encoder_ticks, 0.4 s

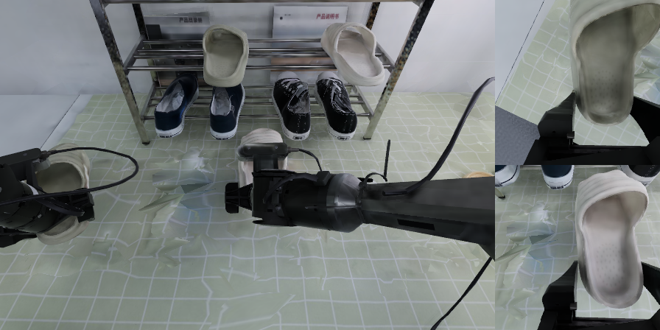R joints 55 110 -71 -47 43 88, 331 -8 76, 58 -2 -82, 0 -100 2, 90. L joints 7 71 -37 10 36 -27, 262 353 103, 37 17 -91, 41 -91 0, 86. Camera 9 26 518, 68 0 -73, 0 -100 0
2672,3295,1240,1509,2541,3044,90,2131,2852,1626,2162,2459,1738,86

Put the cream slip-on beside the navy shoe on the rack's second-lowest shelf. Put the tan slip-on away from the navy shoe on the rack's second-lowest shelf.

2648,3104,1204,1589,2621,2758,50,1939,2863,1358,2194,2661,1700,45
